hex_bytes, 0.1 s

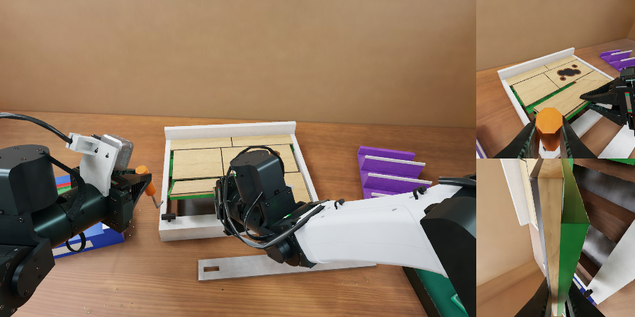R -22 480 405, -45 52 72, 8 83 -55, 12. L -145 385 352, 50 32 81, 86 -5 -51, 18. Camera 590, 2 69 72, 100 -3 0

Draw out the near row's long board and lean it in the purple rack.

7F57ED7EC7FD80B803FFF7FA8008017F87F97FFFAB
